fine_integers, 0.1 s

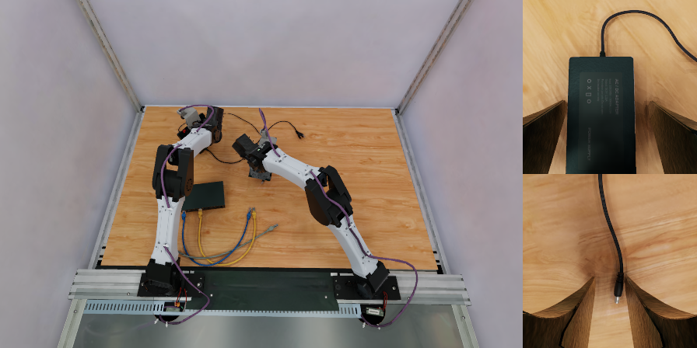R 400 26 19, 48 -11 -87, -23 -97 0, 30. L 567 308 20, 49 68 -55, 80 -59 -1, 85. Camera -152 20 963, 51 1 -86, 1 -100 0
39959,2567,1875,29639,-3533,7833,2991,56669,30792,1990,-21778,-10922,-11728,8489

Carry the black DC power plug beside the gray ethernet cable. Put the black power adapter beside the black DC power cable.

39897,1889,996,29454,-3656,7738,2972,56256,31084,1122,-21760,-10952,-11642,8444
